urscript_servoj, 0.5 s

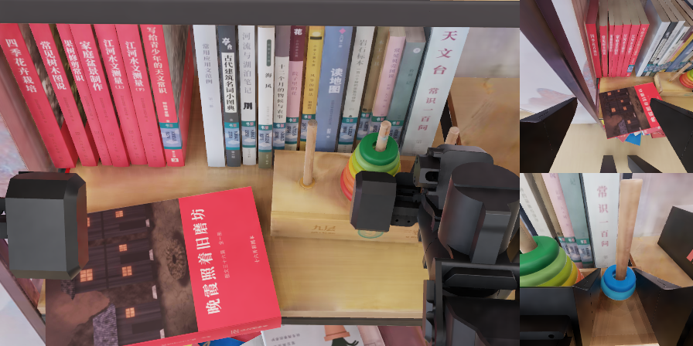R joints -3 108 58 29 1 1, 527 -215 70, 93 -7 -36, -8 -100 -1, 34. L joints -1 75 89 -55 -1 1, 359 176 269, 75 0 -66, -1 -100 -2, 86. Camera 105 -26 650, 58 1 -81, 1 -100 0
servoj([-0.0593, 1.8851, 1.0076, 0.5097, 0.0212, 0.0180]) # right
rq_move(155) # right
servoj([-0.0115, 1.3147, 1.5579, -0.9576, -0.0115, 0.0101]) # left
rq_move(0) # left

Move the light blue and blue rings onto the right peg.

servoj([-0.0584, 1.9281, 0.9808, 0.5814, 0.0245, 0.0101]) # right
rq_move(110) # right
